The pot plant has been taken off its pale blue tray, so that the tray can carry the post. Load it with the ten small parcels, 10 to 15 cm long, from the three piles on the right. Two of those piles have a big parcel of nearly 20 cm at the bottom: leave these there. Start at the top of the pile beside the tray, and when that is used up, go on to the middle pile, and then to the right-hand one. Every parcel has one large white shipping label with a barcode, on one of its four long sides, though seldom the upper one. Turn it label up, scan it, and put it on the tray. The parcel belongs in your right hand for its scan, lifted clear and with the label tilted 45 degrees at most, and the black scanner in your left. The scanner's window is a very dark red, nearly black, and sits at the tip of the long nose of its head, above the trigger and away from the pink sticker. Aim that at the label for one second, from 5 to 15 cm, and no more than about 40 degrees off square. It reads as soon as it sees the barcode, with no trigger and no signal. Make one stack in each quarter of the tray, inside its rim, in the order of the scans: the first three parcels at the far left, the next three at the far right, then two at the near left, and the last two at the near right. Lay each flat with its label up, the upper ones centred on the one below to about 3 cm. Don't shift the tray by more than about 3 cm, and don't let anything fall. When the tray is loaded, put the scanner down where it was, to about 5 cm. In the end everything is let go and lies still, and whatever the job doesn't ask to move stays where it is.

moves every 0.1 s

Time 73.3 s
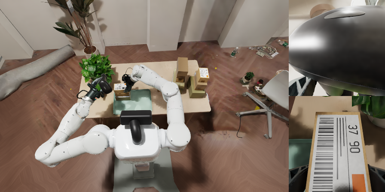C561 R452782426443582497494500600068e537708370 L424730412552490585549585480049e372718282

R500500500500500501515
R500500500500500501515
R501500500500500500513
hold
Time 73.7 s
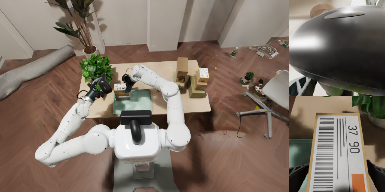C561 R452783426443582496494500600081e537708370 L424730412552490585549585480049e372718282

hold
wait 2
R502496500
R504493500
R510486502
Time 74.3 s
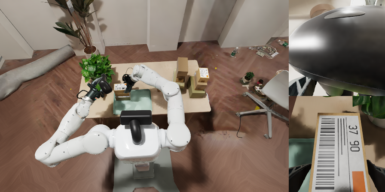C561 R453782426443582496494500600081e538707370 L424730412552490585549585480049e372718282

R514480502
R525479501500503503500
R532481500500505505500
R547491500501511508500
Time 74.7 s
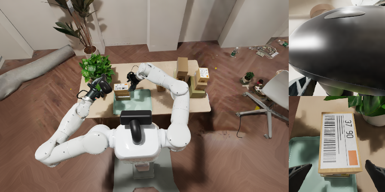C561 R464774426439579500499499600081e554705367 L424730412552490585549585480049e372718282

R553497499502514511500
R560510496502518513500
R559517497504522514500
R558525497505524513500
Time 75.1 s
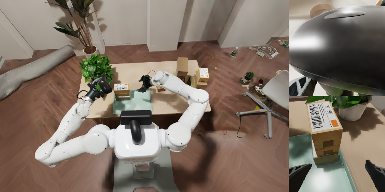C561 R486776427428565524527495596081e580710355 L424730412552490585549585480049e372718282

R556529497506526512500
R553533497506528511500
R550537496506528510500
R548538496507529510500
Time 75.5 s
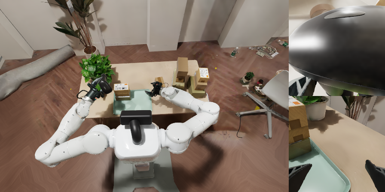C561 R507787430436548560564491576081e593719339 L424730412552490585549585480049e372718282

R547539495507530509500
R548538494506531509500
R547537492506530509500
R543533492505527508500e494528485
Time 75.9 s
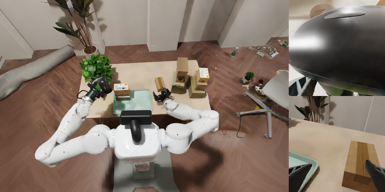C561 R527799430465531588592494539081e594728331 L424730412552490585549585480049e372718282

R537528491504524507500e492527488
R526519493502517505500
R515514494501510503500
R506505499501504502500
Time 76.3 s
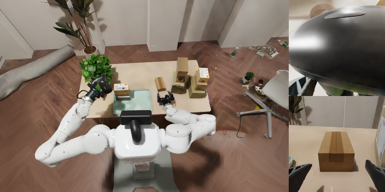C561 R538805428483526595598499518081e592735329 L424730412552490585549585480049e372718282

R500503499
hold
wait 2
R498502504
R497503507
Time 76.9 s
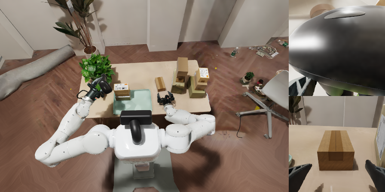C561 R537806429483526595598500518081e591735329 L424730412552490585549585480049e372718282

R496504515
R494504522501501500500
R494503523
R493503519
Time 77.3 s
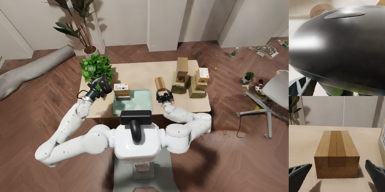C561 R536808436484526595599500517081e587738333 L424730412552490585549585480049e372718282

R496503519
R496503520
R496503523
R495504525
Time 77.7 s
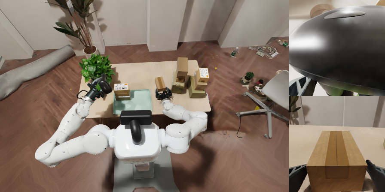C561 R535810443484526595599500517081e583740336 L424730412552490585549585480049e372718282

R495503520
R496501513
R498500507501500500460
R499499503501500500460
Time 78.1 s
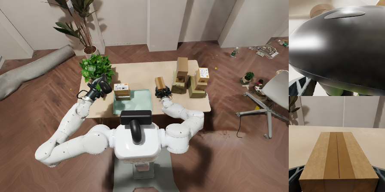C561 R534811448484526595599500517072e579742339 L424730412552490585549585480049e372718282

R499499501500499500460
R499499501500499500460
R500499501500500500460
hold
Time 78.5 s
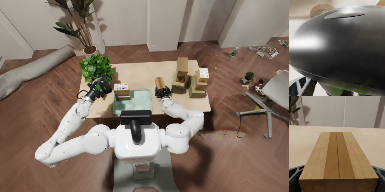C561 R533811448483526595598500517072e579742339 L424730412552490585549585480049e372718282

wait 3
R500496500
R500493500
R499487501500503493490
R499482501500506486490
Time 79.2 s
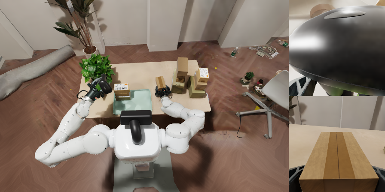C561 R534809448487527595599495514072e580741339 L424730412552490585549585480049e372718282

R492477501501507477490
R491477501500508470490
R485477500500505467490
R486477500500503465490
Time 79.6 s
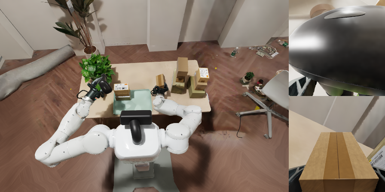C561 R533800448513527595586449503072e575738346 L424730412552490585549585480049e372718282

R490480497498498464490
R492481496496494465490
R498482494494490466490
R500482493492486467490
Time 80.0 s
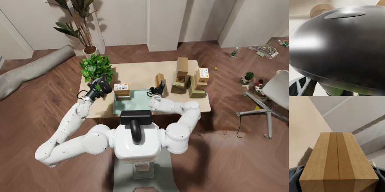C561 R531794445517526595548414515072e574732351 L424730412552490585549585480049e372718282

R507483489488483470490
R511483487485482473490
R515482485481483477490
R516482484479483481490
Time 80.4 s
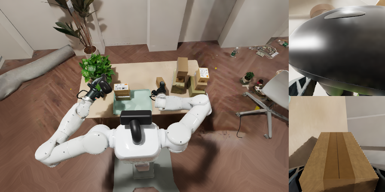C561 R534791438505548588507412547072e583713351 L424730412552490585549585480049e372718282

R518480482476486487490
R521481480473490489490
R521481479472496493490
R521483477470501495490
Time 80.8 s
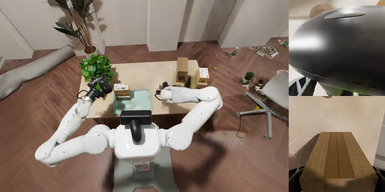C561 R542788426504581559490442581072e587689350 L424730412552490585549585480049e372718282

R520487475470508496490
R521489475470514496490
R519494474472519495490
R518496476474522493490e466485521
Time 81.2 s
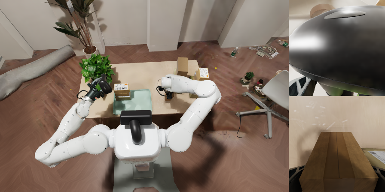C561 R550786413517597515509483598072e579679353 L424730412552490585549585480049e372718282

R512505480480519494490e467494521
R511510487487516493490
R507516490492509496490
R503519495495504498490
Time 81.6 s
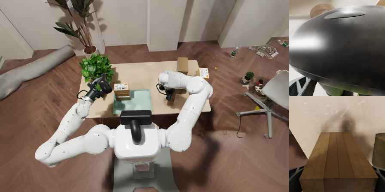C561 R554789408525597494527499596072e570679359 L424730412552490585549585480049e372718282

R501514496e489504507
R501510497e490499505
R502503500
hold
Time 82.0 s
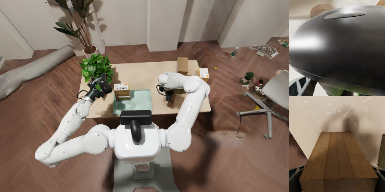C561 R554793407525596492528501596072e567680361 L424730412552490585549585480049e372718282

hold
hold
hold
R500500500500500500514
R500500500501500500510
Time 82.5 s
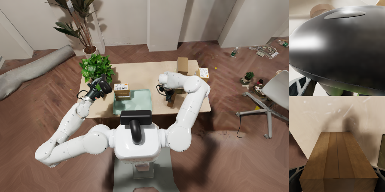C561 R554793407525596493528500596076e567680361 L424730412552490585549585480049e372718282

R500500501501500500508
hold
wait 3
R499497500
R498494500
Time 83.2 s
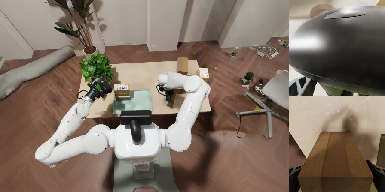C561 R554792407525596493528500596081e567680361 L424730412552490585549585480049e372718282

R496485501
R495478502500499500500e490480497
R495474504500492502500e491474494
R498473505501485502500
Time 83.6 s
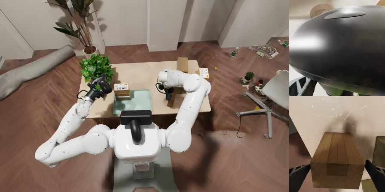C561 R552784408523597494521501598081e566672358 L424730412552490585549585480049e372718282

R503480504503476505500
R505486502503468507500
R509491499504465509500
R508493499505463510500
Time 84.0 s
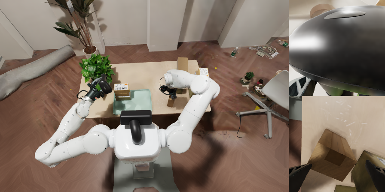C561 R553779409511599508472496596081e573665350 L424730412552490585549585480049e372718282

R509495498507464511500
R508497499508464511500
R509499498509464511500
R509500497510465511500
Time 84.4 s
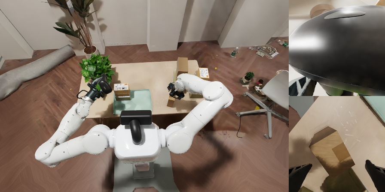C561 R555779409488597520427478565081e586666339 L424730412552490585549585480049e372718282

R509501496511466510500
R508502497513467509500
R508503498513470509500e529529475
R508504497513472508500e526532477
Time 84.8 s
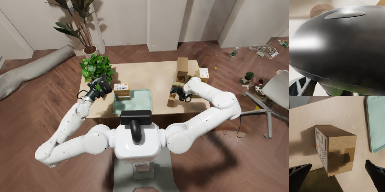C561 R558779408465590525410460516081e597674330 L424730412552490585549585480049e372718282

R508505497514473508500
R507505496515474507500
R508506496517473506500
R508507496518472505500
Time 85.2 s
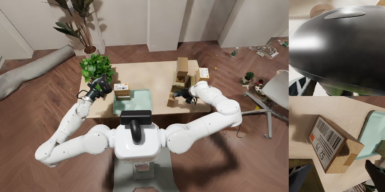C561 R560780407447580528415454473081e602683325 L424730412552490585549585480049e372718282

R510508494521471504500
R511509493523470503500
R511509492524471502500
R511510492526471501500
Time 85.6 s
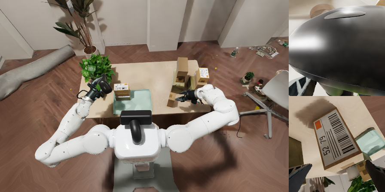C561 R563781406429565527445472421081e602689329 L424730412552490585549585480049e372718282

R509509493524474500500
R509509493521478499500
R505506494515484499500
R504506495509490499500
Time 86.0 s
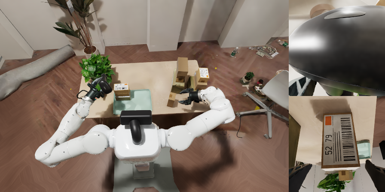C561 R566782404422558524468496405081e600694333 L424730412552490585549585480049e372718282

R501504497504495500500
R500503498
R499501499
hold
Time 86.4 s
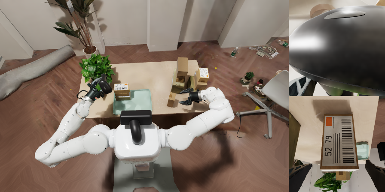C561 R567783404421557523472500404081e600696334 L424730412552490585549585480049e372718282

hold
R499501499
hold
R496503500
R493504501
R488508501
R484510501
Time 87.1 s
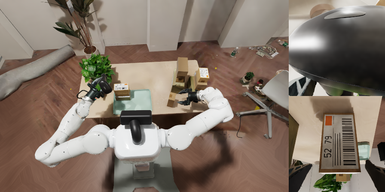C561 R563785405421557523472500404081e599696335 L424730412552490585549585480049e372718282

R485510501
R488509501
R487510502
R484511503
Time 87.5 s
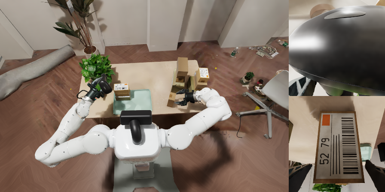C561 R558789406421557523472500404081e597697338 L424730412552490585549585480049e372718282

R482513504
R481514504
R485511503
R489508502
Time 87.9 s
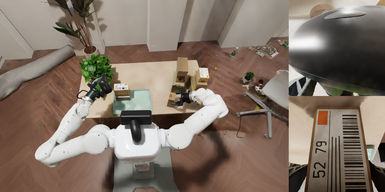C561 R552793407421557522472500404081e595699342 L424730412552490585549585480049e372718282

R494504501500501500460
R498501500500501500460
R500500499500500500460
R501500499500500499460
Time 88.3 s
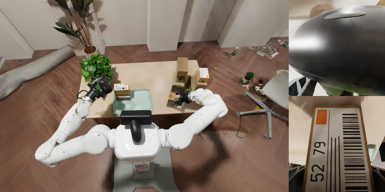C561 R551794407421557523472500404072e594699342 L424730412552490585549585480049e372718282

R501500499500500499460
hold
hold
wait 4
R500497501
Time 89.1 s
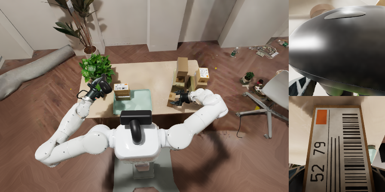C561 R551793407422558523472500404072e595698342 L424730412552490585549585480049e372718282

R500494501499501501490
R495487500495505503490
R491482499490508504490
R484478500484514506490
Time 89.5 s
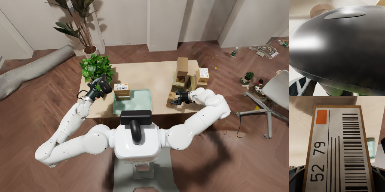C561 R549789407422558524462487408072e596695339 L424730412552490585549585480049e372718282

R479477500479519508490
R475479499476522508490
R475481499474524508490
R474483498474524507490
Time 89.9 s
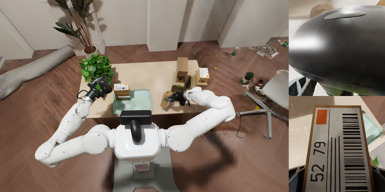C561 R541784406425560527440456433072e599690334 L424730412552490585549585480049e372718282

R474485497474523506490
R474486497473523507490
R475488497473524507490
R475490497474524506490
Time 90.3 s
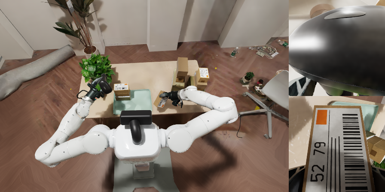C561 R531780405431567529428431489072e600686331 L424730412552490585549585480049e372718282

R474490496473524506490
R474491495474524506490e497495503 L505501501
R474492495475524505490e496495505 L509501502
R475493495476525505490 L521500504501501501490
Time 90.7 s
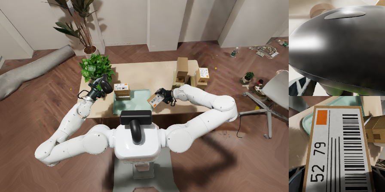C561 R523777403436572527438431537072e599684332 L425731412552490585550585480049e372718283

R476494494477526505490 L529500505
R476494494478527504490 L542502506
R476494493477527503490 L549503508500501502490
R475493493478527502490 L555506507500502503490
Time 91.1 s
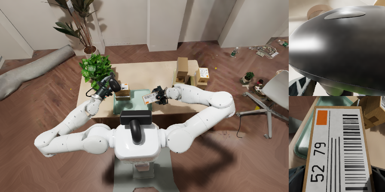C561 R514775401444579527473452584072e595681337 L441731416552491585546587481049e370716296

R475493493479528501490 L559503509
R475493491478527500490 L559500508501502500490
R475492491477527499490 L553499508
R478491493480524498490 L544499507
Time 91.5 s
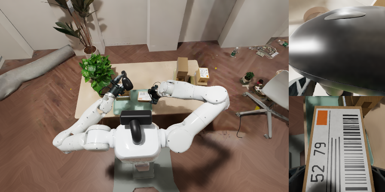C561 R506772397456587520512484598072e589678343 L463732420553490584545587482049e380738303

R480492495482521498490e484503519 L537500506
R485495497487514499490e489504514 L524501505500500501490
R489497498492509500490 L516501503
R496499499496504499490 L507500502
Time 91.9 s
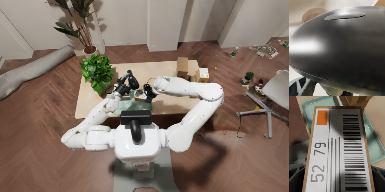C561 R501770396460591513531500595072e585678348 L472733422553491584545587481049e385745308

R498500500 L502500501
R499500500
hold
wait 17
R499504504500499501490 L491500498
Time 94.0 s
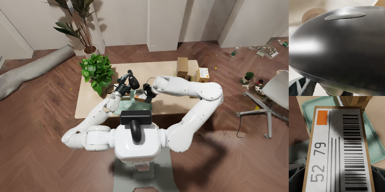C561 R500770396460591512530500595072e584679349 L472733422553491584545587481049e385744308

R498508508 L483499496
R497518516500495502490 L463497492
R495525523499492504490 L448495488
R496535532499491504490 L434496487
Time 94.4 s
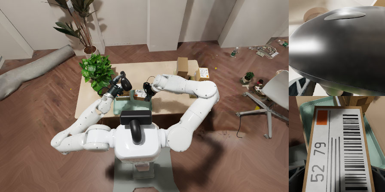C561 R498777404455589509522502598072e579683354 L456732418553490584546587481049e377732299

R494541537499489505490 L430495485
R494546538500487505490 L434496487
R494547539501487505490 L441497488
R494545535501489504490 L449496491e509517458
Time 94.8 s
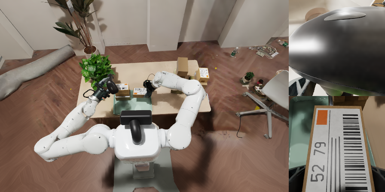C561 R495793420446584500503502600072e566695364 L433731412555491583545587480049e370716288

R495544532501490503490 L458495496502497500490
R495538522501493503490 L484496498
R497535515501496502490 L494499500
R498527505
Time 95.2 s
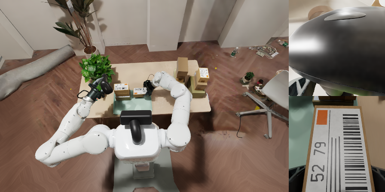C561 R493807429443582497494500600072e553711368 L425730411553490584545587482049e372718282

R499521501
R500512499
R500507499
R500503499
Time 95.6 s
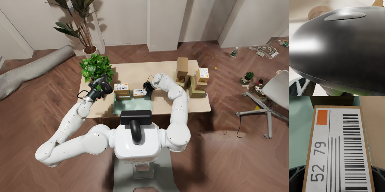C561 R493811429443582496494500600072e550715367 L425730411553490584545588482049e372718282

hold
hold
hold
R501500500500500499514
R500500500500500499511
